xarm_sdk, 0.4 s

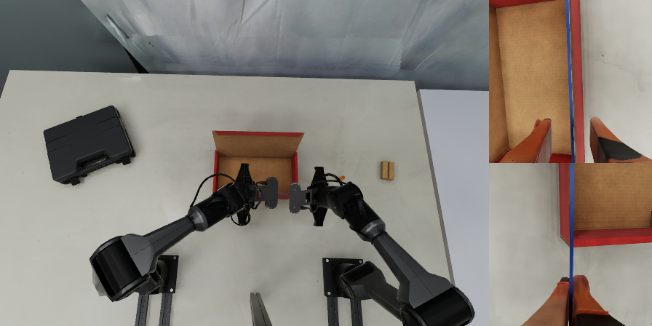R 230 -172 132, 21 12 -97, 98 -2 21, 2. L 230 11 150, 21 -19 -96, -98 3 -22, 30. Camera 60 22 971, 31 0 -95, 2 -100 0
right.set_servo_cartesian([230.0, -172.2, 131.6, 167.9, -7.0, 90.1])
right.set_gripper_position(16)
left.set_servo_cartesian([229.7, 11.2, 149.9, -167.2, -10.4, -94.0])
left.set_gripper_position(253)

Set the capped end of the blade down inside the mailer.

right.set_gripper_position(0)
left.set_servo_cartesian([230.1, -1.6, 148.1, -167.3, -12.4, -94.1])
left.set_gripper_position(0)
